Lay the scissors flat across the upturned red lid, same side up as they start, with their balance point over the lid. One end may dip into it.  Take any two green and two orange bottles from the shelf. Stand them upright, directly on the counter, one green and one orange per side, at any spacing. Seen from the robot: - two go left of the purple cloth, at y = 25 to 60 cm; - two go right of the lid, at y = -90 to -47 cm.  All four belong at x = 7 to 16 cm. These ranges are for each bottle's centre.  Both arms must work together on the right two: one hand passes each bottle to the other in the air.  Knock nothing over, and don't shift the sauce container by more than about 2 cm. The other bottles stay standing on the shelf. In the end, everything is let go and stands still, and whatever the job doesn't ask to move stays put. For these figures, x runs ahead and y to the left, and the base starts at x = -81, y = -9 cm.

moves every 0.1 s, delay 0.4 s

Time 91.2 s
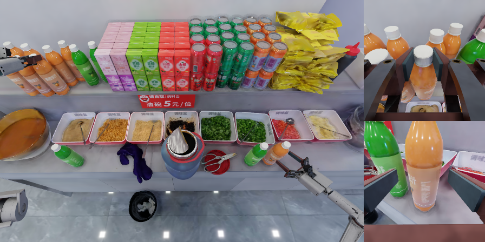C557 R622691319451526583586501551078e614705188 L353608396500543590600500500028e365626254 E500519

R504497495 L502491498
R502498497 L501493499
R502497497 L501493498
R502497497 L501493498
R502498498 L501494499
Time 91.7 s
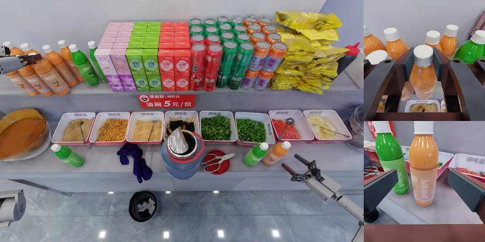C557 R625688315451526583586501551078e616705186 L354606395500544590600499501028e365625254 E500519

R501499498 L501494499
R501499499 L501496499
L501497500
hold
hold
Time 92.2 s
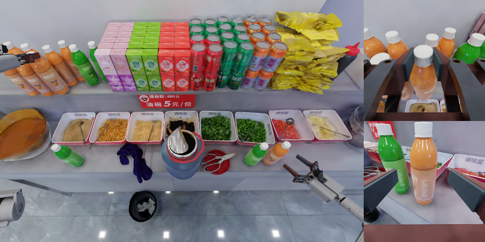C557 R626687314451526583586501551078e617705186 L354604394500544590600499501028e365624254 E500519

hold
L500498489
L500499478
L499502472
L498503467
L499503472
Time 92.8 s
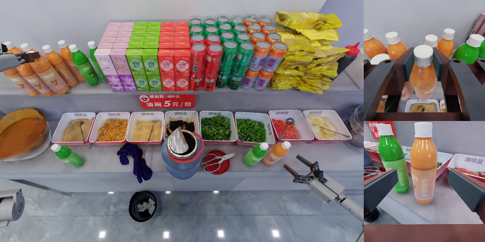C557 R626687314451526583586501550078e617705186 L355603393500544590600499501028e364625253 E500519

L497508473501503501490
L495512471501506500490
L494514473500505500490
L493515473500505500490
L493519473499506500490
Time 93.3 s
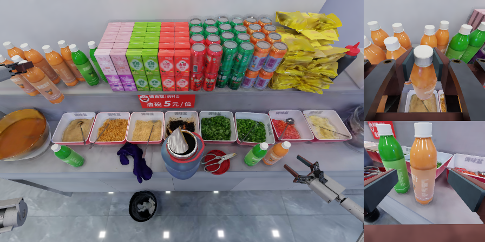C557 R626687314451526583586501550078e617705185 L355604378501543590600499499028e359636249 E500519

L492519475500506501490
L493518476500506500490
L492519473500506500490
L493517476500506500490
L493519476499506500490
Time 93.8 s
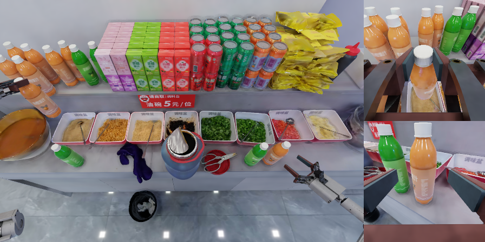C557 R626687314451526583586501550078e617705185 L351613362512543590599499487028e350649240 E500519

L493519473500506500490
L492518474500505500490
L493519476500506500490
L493520474500507500490
L493519476499505500490e489512478
